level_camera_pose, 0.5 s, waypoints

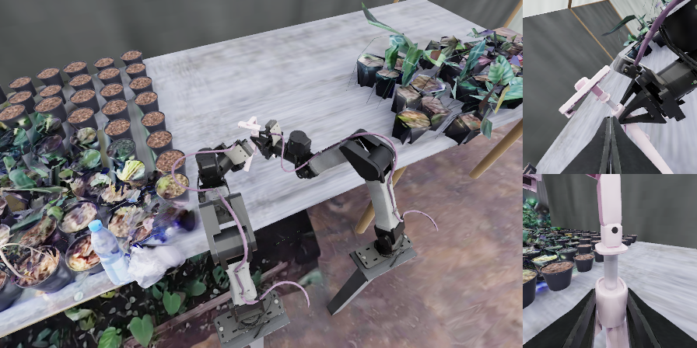R -24 735 746, -83 -3 55, 55 -2 83, 27. L -62 667 648, 57 -2 82, 63 65 -42, 0. Camera 1821, 0 79 61, 100 0 0
R494684436417497555555498583027 L485667412557498582563565458000

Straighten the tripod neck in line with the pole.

R494684437417497555556499583000 L488659421554499584565565459000
